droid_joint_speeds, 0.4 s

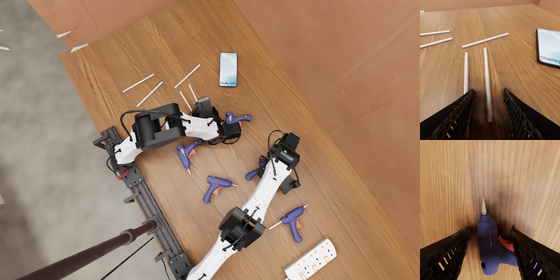R joints 24 154 143 -85 11 108, 469 -87 20, 3 -21 -98, -99 -11 -1, 61. L joints -18 125 70 -41 -57 -98, 369 287 14, 18 81 -55, 98 -21 1, 45. Camera 218 -18 999, 11 17 -98, 85 -52 1

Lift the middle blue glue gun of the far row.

[0.00, 0.03, 0.02, 0.00, 0.01, -0.01, 0.31, 0.00, 0.05, 0.02, 0.01, -0.02, 0.00, 0.50]
